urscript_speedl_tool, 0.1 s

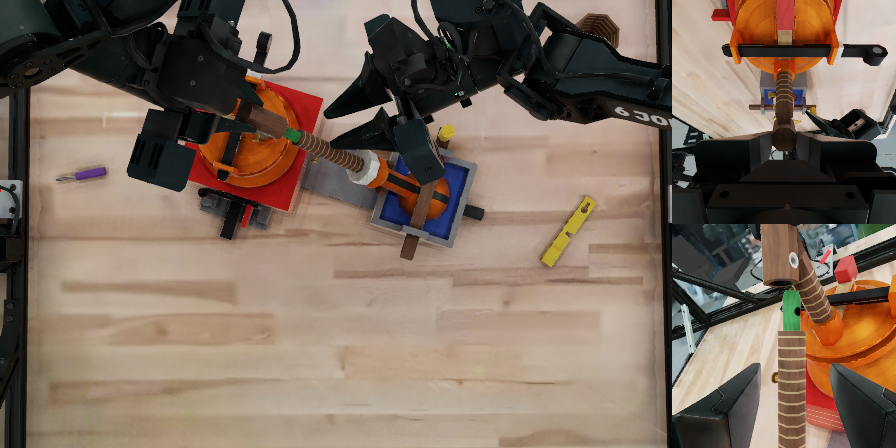R -1 675 129, -89 31 -35, -17 48 86, 37. L -90 617 131, 62 76 -19, 29 0 96, 22. Camera 865, -1 100 4, 100 1 0

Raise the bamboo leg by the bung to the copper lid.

speedl(in_tool([0.006, 0.000, 0.057, -0.02, 0.03, 0.03]), a=5) # right
rq_move(133) # right
speedl(in_tool([0.000, 0.000, 0.000, 0.00, 0.00, 0.00]), a=5) # left
rq_move(255) # left
